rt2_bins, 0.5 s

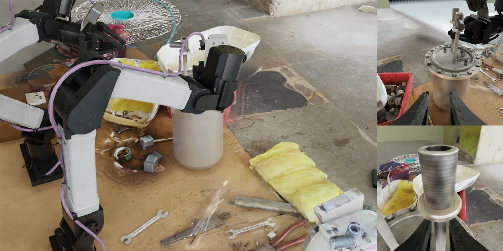R 417 13 300, 37 92 -13, 93 -37 2, 17. L 241 182 321, 81 -56 -18, -57 -82 0, 20. Camera -86 -905 859, 35 74 -58, 90 -44 0

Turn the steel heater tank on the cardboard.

0 129 128 128 128 128 128 255 128 128 128 128 128 128 200
